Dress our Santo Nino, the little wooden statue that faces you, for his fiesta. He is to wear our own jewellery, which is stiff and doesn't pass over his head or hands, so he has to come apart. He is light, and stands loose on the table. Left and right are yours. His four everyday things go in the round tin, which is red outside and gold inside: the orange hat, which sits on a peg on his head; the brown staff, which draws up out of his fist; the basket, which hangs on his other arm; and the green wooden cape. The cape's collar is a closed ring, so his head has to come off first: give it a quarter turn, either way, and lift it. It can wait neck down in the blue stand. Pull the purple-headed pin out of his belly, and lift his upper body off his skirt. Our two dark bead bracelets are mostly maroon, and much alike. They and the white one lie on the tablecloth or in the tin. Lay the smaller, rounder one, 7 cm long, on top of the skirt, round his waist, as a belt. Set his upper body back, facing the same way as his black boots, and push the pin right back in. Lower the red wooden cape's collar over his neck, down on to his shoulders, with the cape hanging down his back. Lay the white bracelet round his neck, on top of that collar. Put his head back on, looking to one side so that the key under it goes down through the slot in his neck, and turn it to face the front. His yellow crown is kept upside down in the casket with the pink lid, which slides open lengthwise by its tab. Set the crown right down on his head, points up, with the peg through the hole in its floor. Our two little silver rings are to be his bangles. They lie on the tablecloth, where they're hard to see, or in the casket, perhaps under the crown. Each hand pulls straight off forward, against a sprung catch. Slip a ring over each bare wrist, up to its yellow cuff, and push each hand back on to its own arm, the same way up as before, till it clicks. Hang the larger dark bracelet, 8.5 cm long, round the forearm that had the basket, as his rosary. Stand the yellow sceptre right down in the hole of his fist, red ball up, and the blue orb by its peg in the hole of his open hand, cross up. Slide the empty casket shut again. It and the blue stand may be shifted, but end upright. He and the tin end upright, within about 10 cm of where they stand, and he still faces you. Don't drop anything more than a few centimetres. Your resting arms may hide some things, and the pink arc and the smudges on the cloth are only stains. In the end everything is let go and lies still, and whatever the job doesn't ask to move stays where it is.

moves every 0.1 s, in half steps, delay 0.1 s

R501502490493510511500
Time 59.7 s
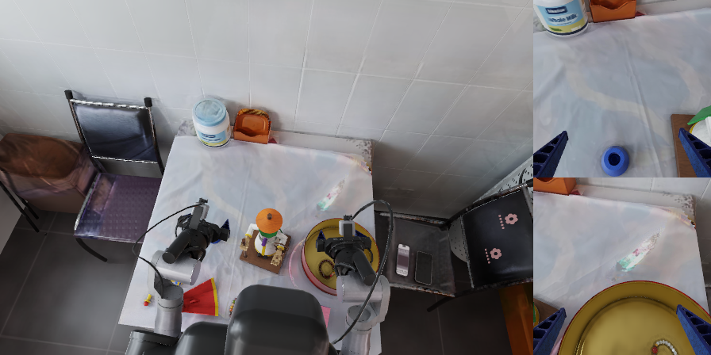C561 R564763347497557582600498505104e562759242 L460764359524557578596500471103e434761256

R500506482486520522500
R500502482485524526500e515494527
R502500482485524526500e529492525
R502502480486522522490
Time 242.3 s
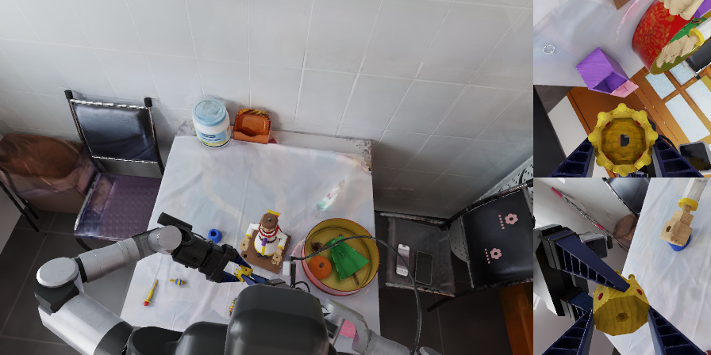C561 R488766311423525558548584526049e602739240 L490768311579559484553449568047e386701288

R500500500500500500510
R500500500500500500506
hold
hold
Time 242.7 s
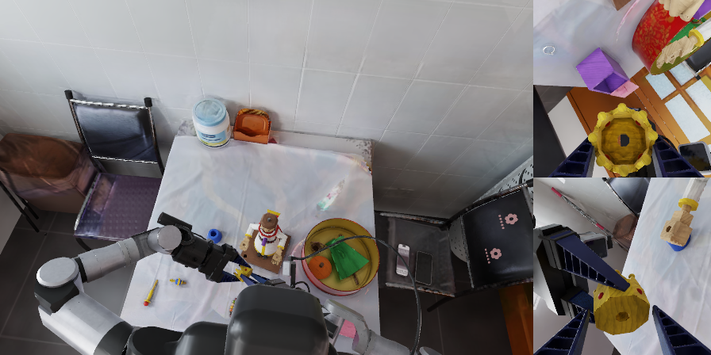C561 R488766311423525558548584526060e603737239 L489768311579559484553449568047e386701288

hold
R525492485
R549484469498500498500
R539488474
R532496501489502491494 L503492510513506505500
R541504522478504482494 L508486517527512511500
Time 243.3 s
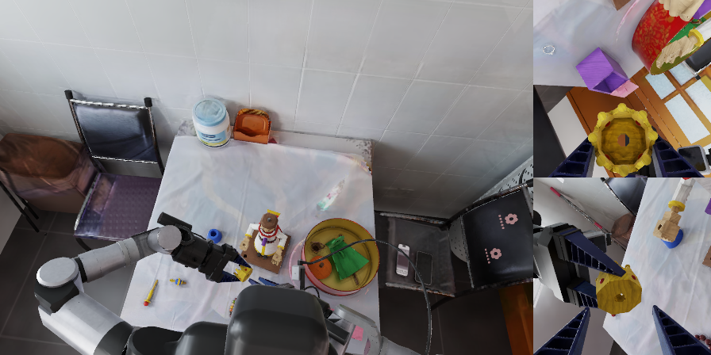C561 R496765308424531558551583522057e609730239 L489768312578561484554448566047e387699288

R542502534478504478500 L512480521534516513500
R538504538478502480500 L510478519532516513500
R539506542474502483494 L510480521534516513500
R543508550474502483494 L510480521534516513500
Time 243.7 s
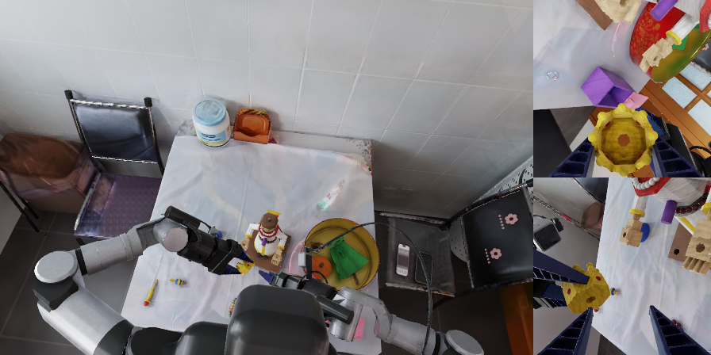C561 R505767315431552551562578504052e613717252 L491764317570571492566440545047e389694291

R548508553475500489493 L510480519531516511500
R552510557473500495495 L510480519529516511500
R539508546483502496500 L507488509519510508500
R534512541488502503494e497486512 L507488509517510506500
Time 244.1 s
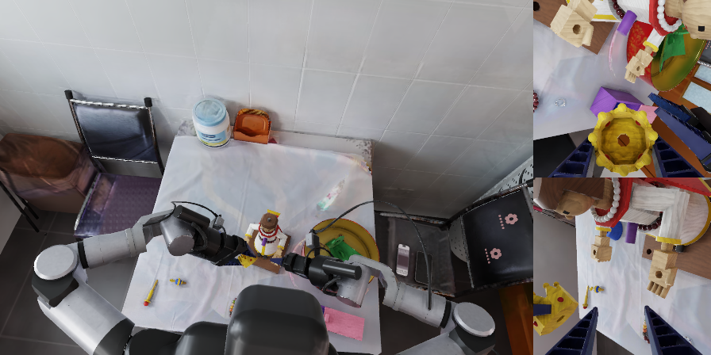C561 R513768325434563541566575491044e614703263 L493761321564577501574438527047e391690294

R523512524491500507494e500500502 L505494506511506505500
R534518539489504509500 L507490507515506506500
R534518537485500512500 L505492510519510508500
R545526550486502516500 L509486511523512508500
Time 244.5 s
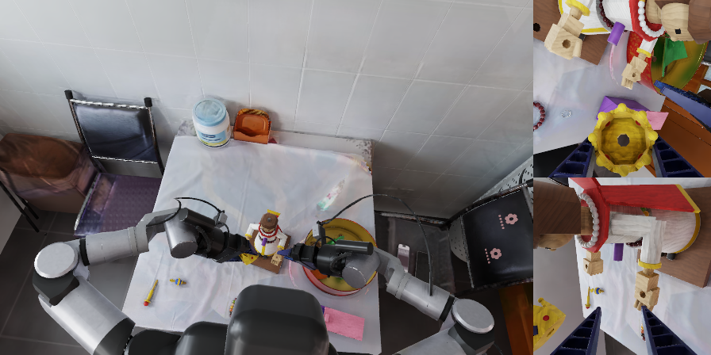C561 R519771330429562534561578485039e612705264 L493759323560580506578440515047e392688295

R544530552486502520500 L508486515525512509500
R541528544488504517500 L509486509519512508500
R523514526495504509500 L509486513523512510500
R507504509 L510482519529514511500e513500513
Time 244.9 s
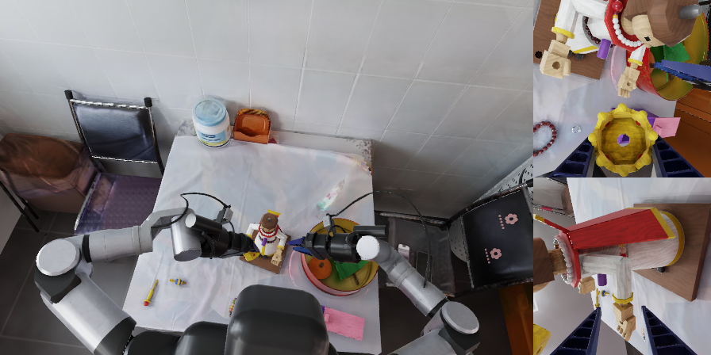C561 R526776338423556531552583479039e610713265 L494757327555582516583445499047e394686297

L512480517532518513500e516502514
L512480519532516513500
L512478519533516511500
L512478521533516511500
